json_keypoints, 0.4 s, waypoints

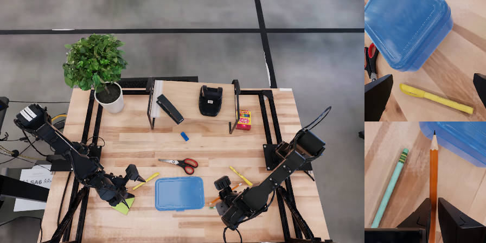R -185 -164 63, 20 33 -92, 85 42 33, 6. L -147 192 86, -8 -70 -71, -64 58 -51, 79. Camera -291 14 1051, 42 -1 -91, -1 -100 1
{"right": {"points": [-208.4, -202.6, 174.4, -195.5, -169.0, 59.2, -173.6, -158.1, 67.7]}, "left": {"points": [-138.0, 276.0, 171.4, -178.8, 220.5, 61.5, -116.0, 163.1, 111.3]}}

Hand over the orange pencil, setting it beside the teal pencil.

{"right": {"points": [-202.9, -196.4, 163.5, -198.2, -180.3, 44.3, -179.0, -175.4, 47.4]}, "left": {"points": [-139.8, 296.4, 166.1, -188.8, 245.3, 57.1, -117.5, 188.3, 97.5]}}
